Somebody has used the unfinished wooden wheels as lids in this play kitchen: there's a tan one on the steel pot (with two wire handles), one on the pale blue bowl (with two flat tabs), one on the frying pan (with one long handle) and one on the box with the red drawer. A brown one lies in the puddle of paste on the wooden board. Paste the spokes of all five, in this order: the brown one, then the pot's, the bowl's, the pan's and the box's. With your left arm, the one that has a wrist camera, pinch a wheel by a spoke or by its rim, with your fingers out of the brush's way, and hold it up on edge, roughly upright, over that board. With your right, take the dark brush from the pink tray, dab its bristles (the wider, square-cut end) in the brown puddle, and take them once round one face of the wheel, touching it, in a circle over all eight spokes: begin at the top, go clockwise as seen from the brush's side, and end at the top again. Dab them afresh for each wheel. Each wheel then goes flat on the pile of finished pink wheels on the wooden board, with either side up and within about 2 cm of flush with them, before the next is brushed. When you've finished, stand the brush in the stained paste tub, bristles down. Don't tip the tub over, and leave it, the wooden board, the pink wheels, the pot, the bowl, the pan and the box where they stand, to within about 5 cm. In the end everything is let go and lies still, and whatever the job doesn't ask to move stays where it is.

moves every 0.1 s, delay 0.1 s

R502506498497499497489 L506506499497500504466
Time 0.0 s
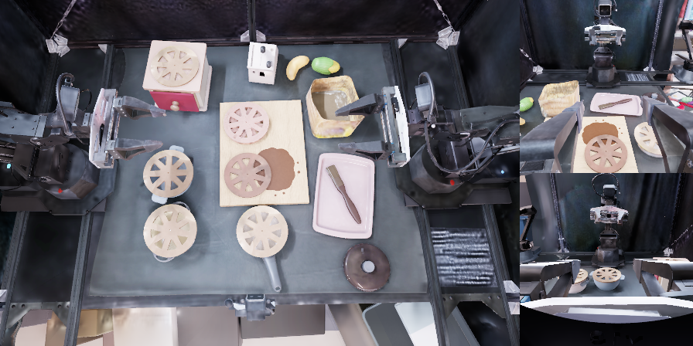C572 R535648320400497499501500400058 L454647320600496501500494400059

R504513497494499495489 L511512499493500509466
R506519495489498492494 L517515498489500513479
R507522493486498489500 L520513498487499514500
R507525492484499487500 L520512498486498514500
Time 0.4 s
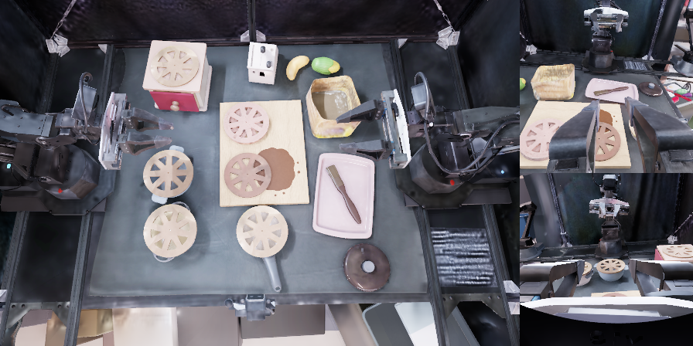C572 R537654319400506498501488401048 L459654320599511501503482402025

R507524492483499487500 L519512498485497514500
R507523492483501486500 L517510498484496514500
R507522493483501485500 L516509498484496514500
R506519493483503485500 L516509500484495514500
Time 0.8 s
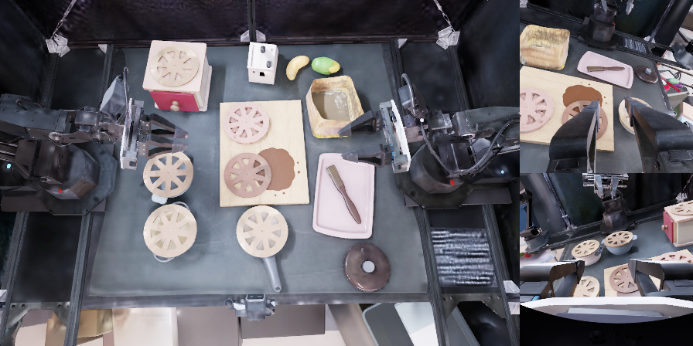C572 R540664317403525496496468405048 L464661318595531499511464407025

R505516493484504486500 L515509501484493514500
R504513493485505486500 L514508502485492513500
R504514493487506485500 L514508502487493513500
R503514494489507485500 L514507503487493513500
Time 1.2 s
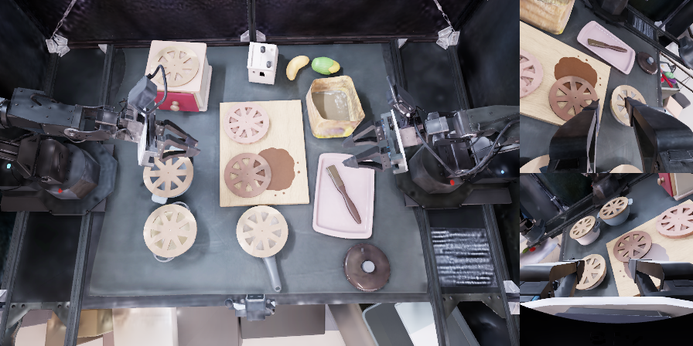C572 R542671315409542495481450416048 L469667318588548498527449418025

R503514494491506485500 L513507503486491513500
R503514495493507484500 L512506503486490513500
R503513496492509484500 L512507502487491513500
R504514495494510484500 L512507503487491513500
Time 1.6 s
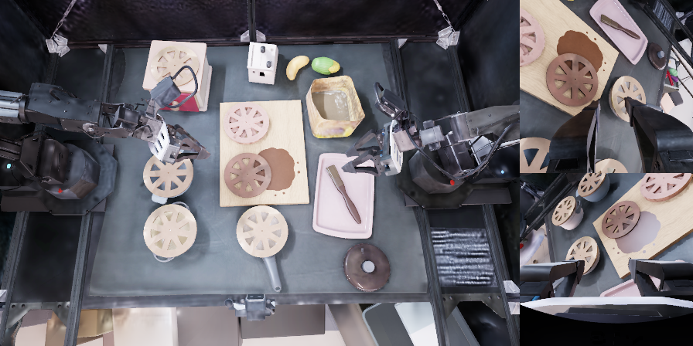C572 R544678313420560498461446425048 L472673318577563497545442432025

R503514495495512484500 L512507503487489513500
R503514495498512484500 L511507503487489513500
R503514496500513484500 L510508502488489513500
R503515497502514485500 L510507503488489513500
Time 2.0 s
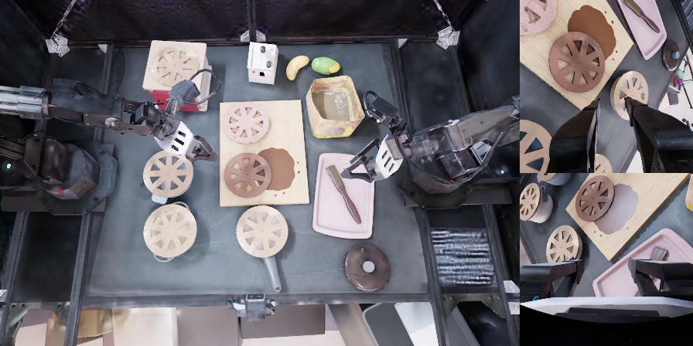C572 R547685312436576506438453437048 L475679318565576494564442449025

R504515496504514486500 L510508502488489513500
R504515496508514488500 L510508503489488513500
R503516496511514489500 L509508503489488513500
R503516496514513490500 L508509503490488514500
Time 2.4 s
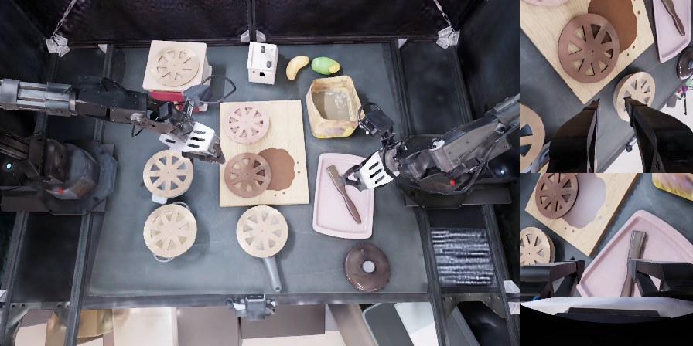C572 R550692311453585523420470449048 L477685318550586490580450468025

R503515497516512492500 L508510503490487514500
R502515497519511494500 L508510503490487514500
R502515498520509496500 L507511503491488514500
R501515497521507498500 L507511504491487514500
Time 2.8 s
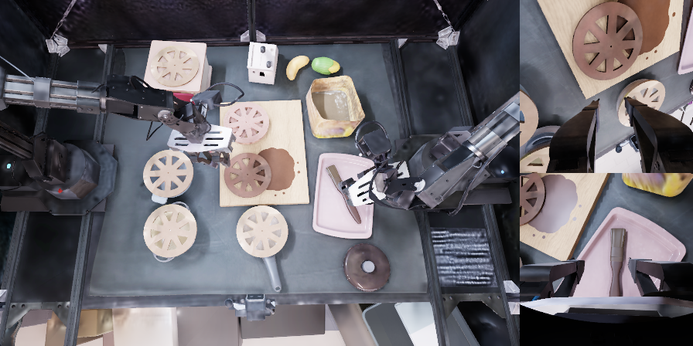C572 R552700310467582547410488458048 L478692318533593485593465486025

R501515497522505499500 L507512503492487515500
R500518498521503500500 L506514503493488515500
R499520497518502501500 L505513502493489514500
R499514498513501501500 L505507503495492509500
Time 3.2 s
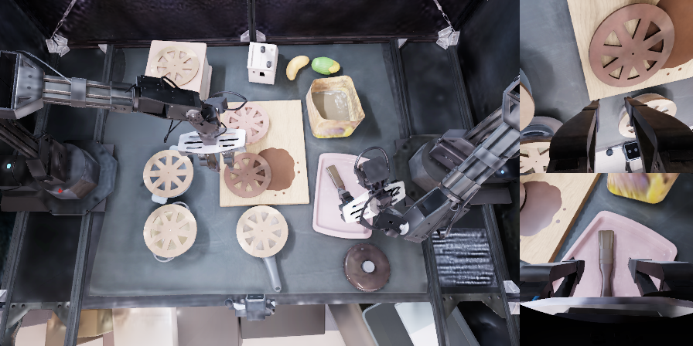C572 R553708310472568568407500462048 L479701318516597480599485503025

R498505498506500501500 L505505504497494504500
R497498499 L506504503498496501500
R497496499 L505504503499497501500
R497495499 L506502504
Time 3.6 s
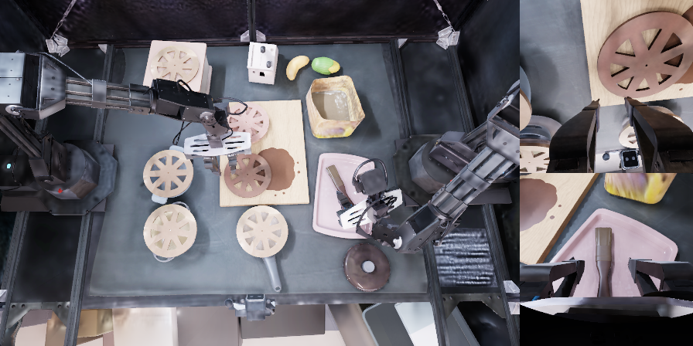C572 R554710310473564572407503462048 L479707318509597477599492507025

R496495499 L506500504499497499500
R496495499 L506499504499497499500
R497496499 L505499504499497499500
R499497500 L505499504499497499500
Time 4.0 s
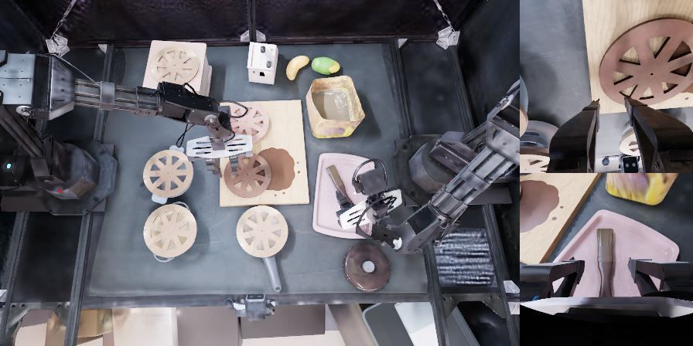C572 R553710310472564572407502462048 L479709318508597477600494508025

R499498500 L505498504
L505495504
L505493504
L505492504
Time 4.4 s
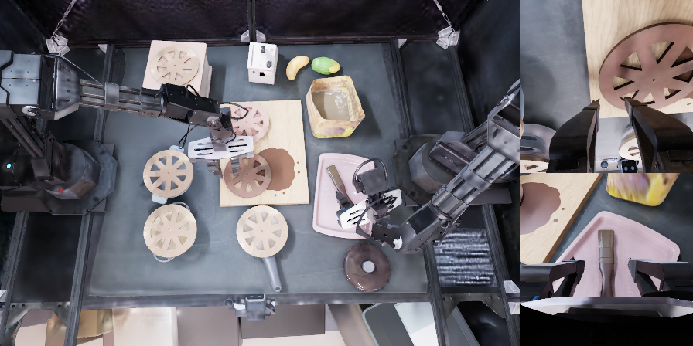C572 R553709310472564572407501462048 L479711318507597476599495509025

L504491503
L504491503
L505491504
L504491503
L503492502
L502493501
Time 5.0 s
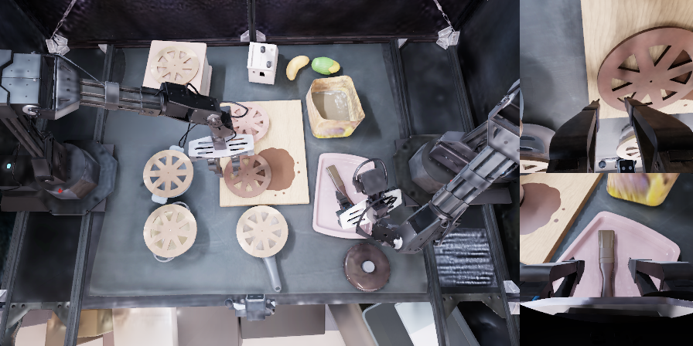C572 R553709310471564572407501462048 L480710319508597476599494510025

L502496500
L501498500
hold
hold
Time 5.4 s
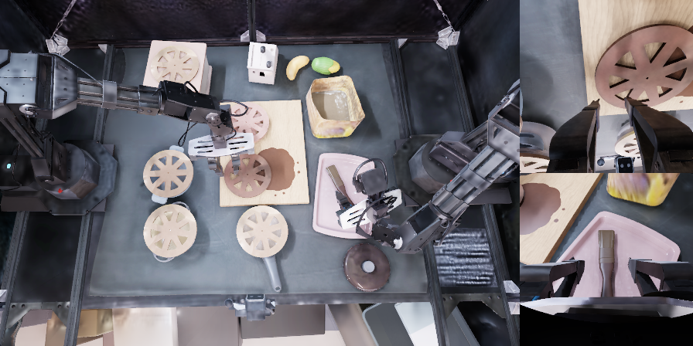C572 R553709310471564572407501462048 L480709319509597476599493510025

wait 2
R498505508 L497510499499500503500
R494510516501500501500 L495520499497499506500
R494515522 L495519499497499506500
R496517523 L496513500499500504500
R497516519 L497508499
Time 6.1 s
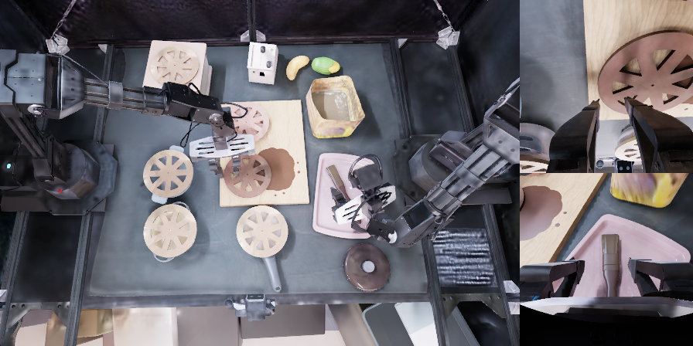C572 R550712314470563571408498462048 L480712319506596474599497512025

R499513515501499498500 L498507500
R500512513 L498506499
R501511511 L498506499
R502510509 L498505499
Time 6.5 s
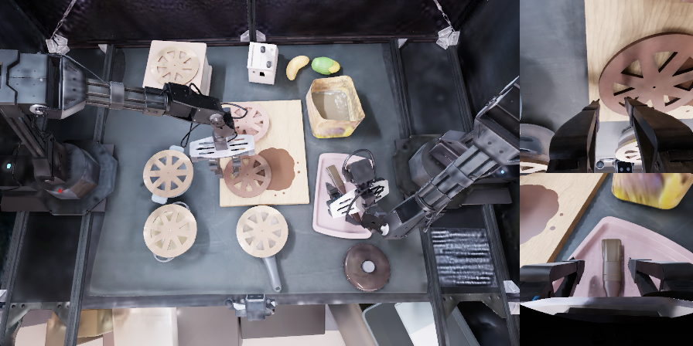C572 R548716317469563571408498461048 L480713319506596474599498512025

R502510509 L499503499
R502510509 L499502499
R502510509
R503508508
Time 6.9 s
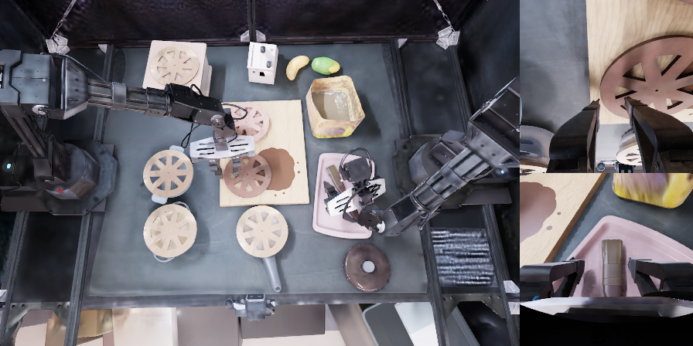C572 R547718319469563571408498461048 L479714319505596474599498512025

R504506506
R505504506
R504503505
R504503505
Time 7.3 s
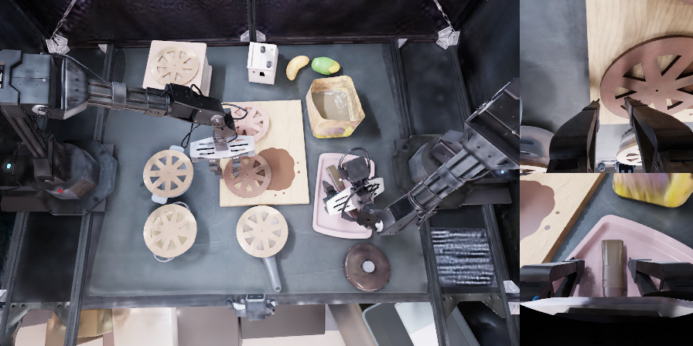C572 R547719319469563571408498461048 L479714319505596474599498512025

R505503504
R504502504
R503502503
R503502502
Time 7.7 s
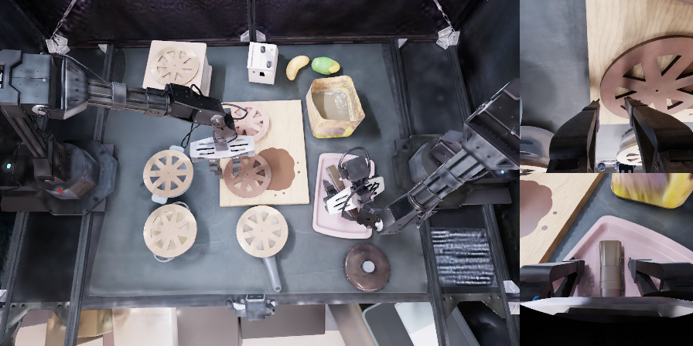C572 R547719320469563571408499461048 L479714319505596474599498512025

R502501501
R502502501
R502502501 L499503500
R502501501 L498506499499500502500
R502501501 L497506499
R501501500 L497506499
R502501501 L498506500500500502500
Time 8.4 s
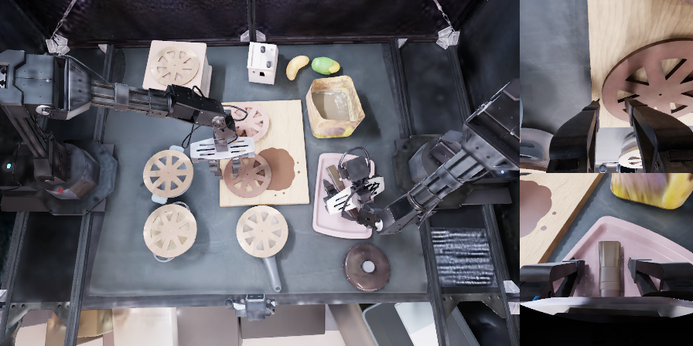C572 R547719320469563572408500461048 L479715319503596474599500511025

R502501501 L497505500
R502502501 L498504499
L499502499
R502501501 L499502499
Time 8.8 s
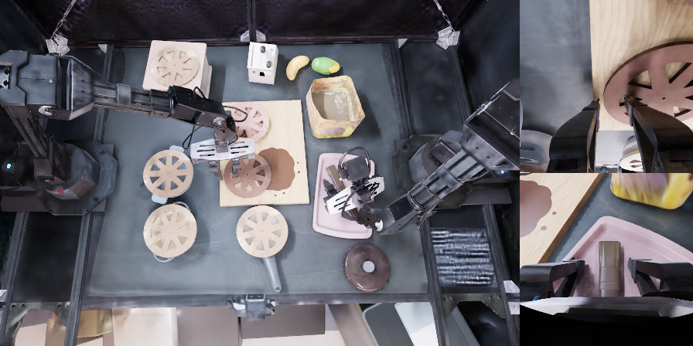C572 R547719320469563572408500461048 L479716319502596474599501511025

R502501501 L499502499
R502501501 L499502499
R501501500
R502501501
R502501501
R502502501
hold
R502502501
R502501501500501499460 L499501500500500501476
R501501500500501499460 L499501500500500500476
R500501499499501500467 L499501500500500500484
R500501498499500500477 L499501500500500500484
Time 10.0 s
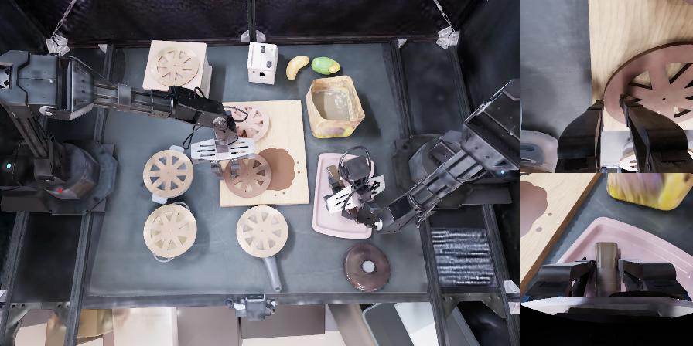C572 R548719321471562573408501462024 L479716319502596474599501511017

R500501498499500500477 L498501500499499501484
R500501499499500500477
R499501498 L499490500
R499501498 L499480500499498500490
R499501498 L501472501496491500490
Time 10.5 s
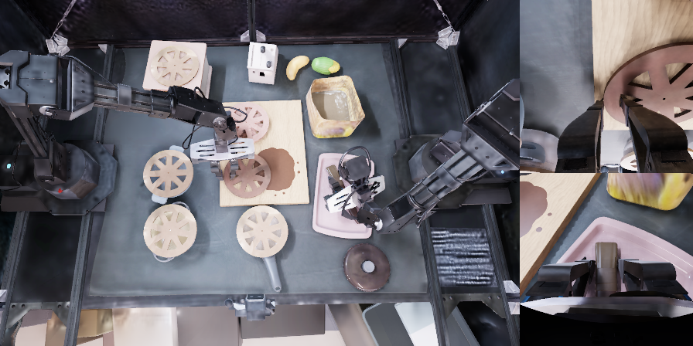C572 R548719321471562573408501462024 L477716318500596472599503511017

R499501498 L505468502493485499490
L507467505491481499490
L508468508490479500490
R499501498 L508470508489479501490
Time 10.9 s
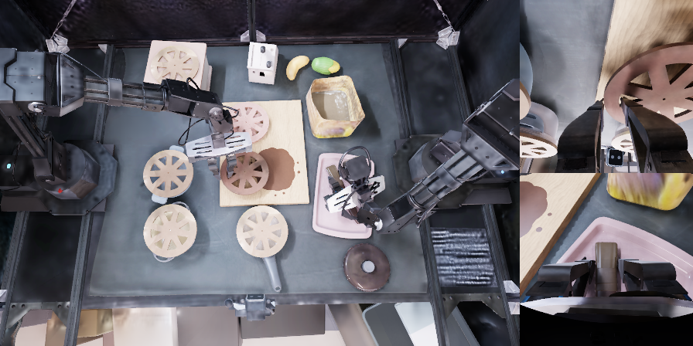C572 R548719321471562573408501462024 L477708318503593464595508529017

R499501498 L508471507488479501490
R499501498 L509472507488480502490
R499501498 L509473508488480503490
R499501498 L509474508487480503490
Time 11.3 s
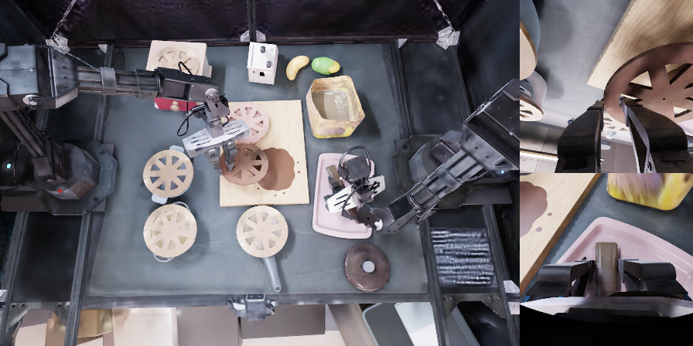C572 R548719321471562573408501462024 L478702319508587452585519549017

R499501498 L509475508487480503490
R499501498 L509475509487481503490
R499501498 L509475509486481504490
R499501498 L510475510486482504490
